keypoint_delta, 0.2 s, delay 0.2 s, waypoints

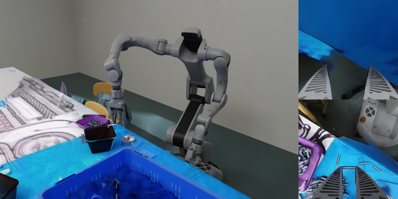R -213 760 1628, 0 100 -1, 96 0 -28, 38. L 240 1065 1409, -30 87 -39, -83 -4 55, 119. Base. Camera 826, 0 34 94, 100 0 0

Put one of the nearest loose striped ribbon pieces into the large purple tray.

R494500508505500500496500502 L500500500 B500500501
